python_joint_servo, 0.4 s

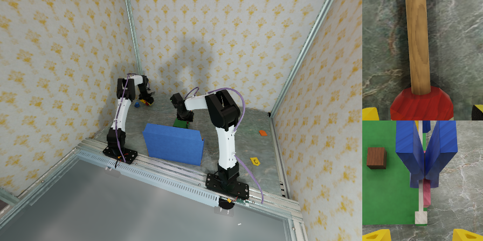R joints 52 108 76 -30 29 40, 332 1 107, 63 3 -77, 8 -100 2, 42. L joints 16 149 133 -65 4 24, 523 413 24, 17 -4 -99, -19 -98 0, 60. Camera -395 -209 710, 73 25 -64, 32 -95 0
right.servo_j([0.912, 1.886, 1.328, -0.523, 0.514, 0.705])
right.gripper.move(0.042)
left.servo_j([0.281, 2.592, 2.315, -1.140, 0.072, 0.413])
left.gripper.move(0.060)

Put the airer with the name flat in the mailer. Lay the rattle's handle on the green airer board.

right.servo_j([0.886, 1.938, 1.319, -0.448, 0.489, 0.671])
right.gripper.move(0.041)
left.servo_j([0.285, 2.579, 2.285, -1.101, 0.085, 0.397])
left.gripper.move(0.061)
